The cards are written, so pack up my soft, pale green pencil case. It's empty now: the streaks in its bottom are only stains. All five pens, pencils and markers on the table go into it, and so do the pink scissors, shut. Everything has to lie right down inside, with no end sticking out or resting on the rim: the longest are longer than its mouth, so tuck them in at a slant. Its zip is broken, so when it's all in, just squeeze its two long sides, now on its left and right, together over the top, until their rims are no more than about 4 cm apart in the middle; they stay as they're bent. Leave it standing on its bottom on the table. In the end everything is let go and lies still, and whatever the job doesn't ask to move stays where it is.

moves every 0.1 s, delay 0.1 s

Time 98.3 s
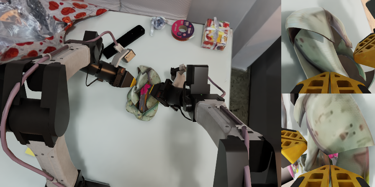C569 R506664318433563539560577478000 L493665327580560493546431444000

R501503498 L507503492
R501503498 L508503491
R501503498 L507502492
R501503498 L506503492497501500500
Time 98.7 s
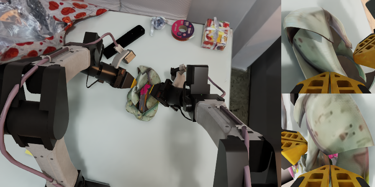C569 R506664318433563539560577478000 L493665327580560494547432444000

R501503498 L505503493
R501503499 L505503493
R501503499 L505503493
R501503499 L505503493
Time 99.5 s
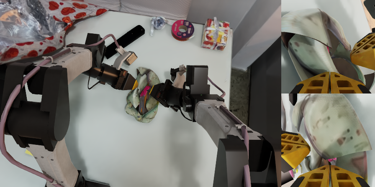C569 R506664318433564539560577477000 L495666325580560493547431445000

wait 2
L501502497
L502503494
L502503495
L503504493
L504505492
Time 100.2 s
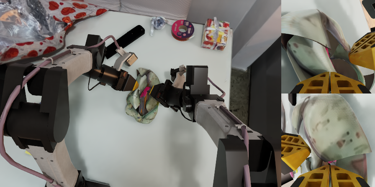C569 R506664318434564539560576477000 L495666324580559493546431445000

L503505493
L503505493
L503505494
L503505494
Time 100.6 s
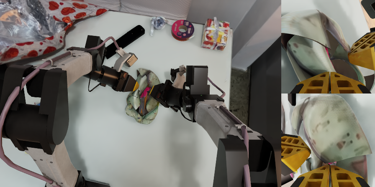C569 R506665318434564539560576477000 L495666324581559494546431444000

L503505494
L503505494
L502505494
L502505495
L502505495
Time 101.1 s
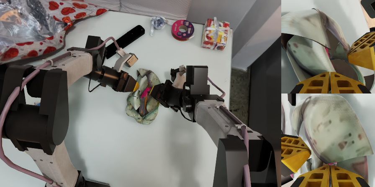C569 R506665318434564538560576477000 L495666324581559494546431445000

L502505495
R505498495 L498505500
R509496489499500499500 L494506505
R508491487500499500500 L493503509
R505484488502498502500 L492501514
R511465495506499502500 L488495519503500501500
R518446501510499501500 L484490521504499501500
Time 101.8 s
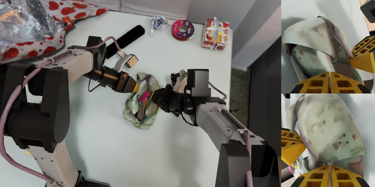C569 R506666312433567533560575472000 L495665322580559490546428447000

R530433503512500497500 L475481526504499501500
R539423506515500492500 L467475530504499501500
R544422507516499489500 L457471535508498504500
R546426505515498487500 L451472535510498508500
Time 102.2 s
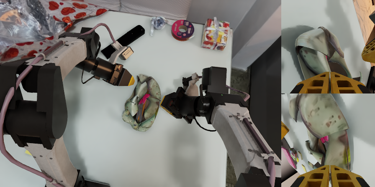C569 R515655304436572527562569463000 L490657326580558488546427450000

R539438507515497488500 L445465533513497513500
R532447509516497489500 L442459532516496516500
R517463513515497492500 L455469525513497513500
R507474516513497496500 L468478518509497510500
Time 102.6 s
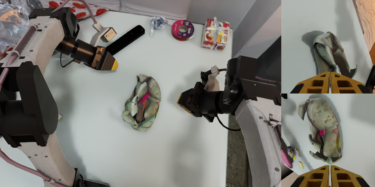C569 R526644302443578526569562463000 L477644334576565496553434447000

R503477515512498498500 L479488511506498507500
R504476515511499499500 L484493509505499506500
R504476515511499499500 L486494508505499505500
R504476515511499499500 L486494508505499504500
